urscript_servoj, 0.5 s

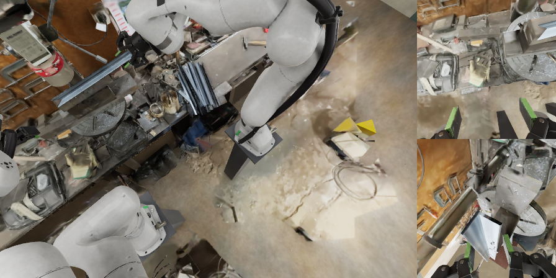R joints 21 -13 10 -139 80 157 36, 496 -24 532, 41 68 -61, -79 -7 -61, 48. L joints 4 -62 6 -160 2 127 11, 351 405 588, 48 1 -88, -3 -100 -3, 88. Camera -186 79 1179, 27 -22 -94, -64 -77 0
servoj([0.3622, -0.2288, 0.1806, -2.4245, 1.4007, 2.7335, 0.6243]) # right
rq_move(116) # right
servoj([0.0767, -1.0876, 0.1036, -2.7946, 0.0326, 2.2087, 0.1965]) # left
rq_move(0) # left

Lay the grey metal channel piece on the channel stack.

servoj([0.4138, -0.1480, 0.2557, -2.3473, 1.4321, 2.8395, 0.6691]) # right
rq_move(128) # right
